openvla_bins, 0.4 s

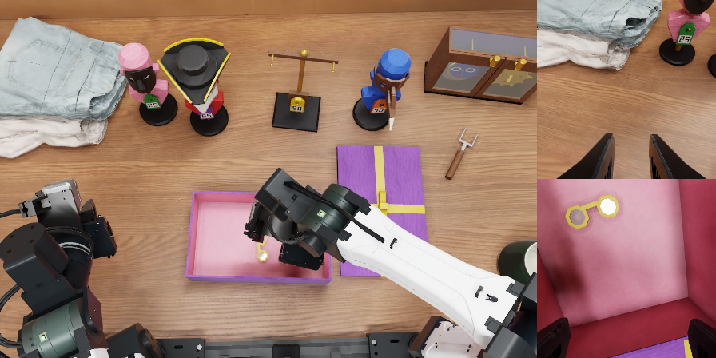R 56 96 796, -8 18 98, 23 -95 19, 68. L -293 46 719, -17 -57 80, 98 -20 6, 22. Camera 899, 0 -33 -94

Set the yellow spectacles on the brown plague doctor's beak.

93 136 139 109 132 84 193 128 128 128 128 128 128 61
